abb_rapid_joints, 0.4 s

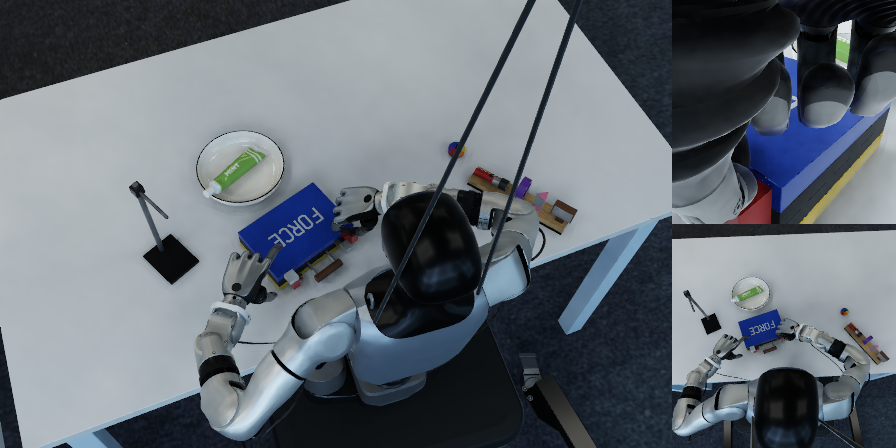R joints -40 -39 63 -7 -37 -3 25, 266 15 51, -34 25 -91, 47 88 7, 0, tips -42 85 123, -38 98 123, -32 75 77, -47 78 73, -57 80 60. L joints 35 57 2 -10 40 -35 19, 209 180 81, 22 -61 -76, 78 -37 51, 75, tips 6 54 136, 3 146 128, 14 82 77, 29 84 75, 42 84 66. Camera -418 243 1305, 49 -14 -86, -28 -96 0
T_ROB_R: MoveAbsJ [-40.0,-39.3,63.0,-7.0,-36.8,-3.3,25.0], vmax, fine, tool0;
T_ROB_R: g_MoveTo 0.0;
T_ROB_R: Set_thumb [-42.1,85.0,122.5];
T_ROB_R: Set_index [-38.1,98.4,122.5];
T_ROB_R: Set_middle [-32.5,75.1,77.3];
T_ROB_R: Set_ring [-47.2,77.9,73.0];
T_ROB_R: Set_little [-56.9,80.5,59.7];
T_ROB_L: MoveAbsJ [34.6,56.9,2.4,-9.9,40.3,-35.1,19.1], vmax, fine, tool0;
T_ROB_L: g_MoveTo 75.4;
T_ROB_L: Set_thumb [5.6,54.3,135.8];
T_ROB_L: Set_index [2.7,146.4,128.1];
T_ROB_L: Set_middle [13.9,81.8,76.6];
T_ROB_L: Set_ring [29.1,83.9,74.7];
T_ROB_L: Set_little [42.4,84.4,66.1];

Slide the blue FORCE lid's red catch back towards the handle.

T_ROB_R: MoveAbsJ [-39.9,-39.0,63.2,-7.1,-37.1,-3.3,25.0], vmax, fine, tool0;
T_ROB_R: Set_thumb [-42.1,84.9,122.6];
T_ROB_R: Set_index [-38.0,98.3,122.5];
T_ROB_L: MoveAbsJ [34.5,62.1,3.9,-17.4,46.1,-33.4,13.3], vmax, fine, tool0;
T_ROB_L: g_MoveTo 79.0;
T_ROB_L: Set_thumb [5.7,54.6,135.8];
T_ROB_L: Set_index [2.9,146.0,128.3];
T_ROB_L: Set_little [42.4,84.4,66.2];
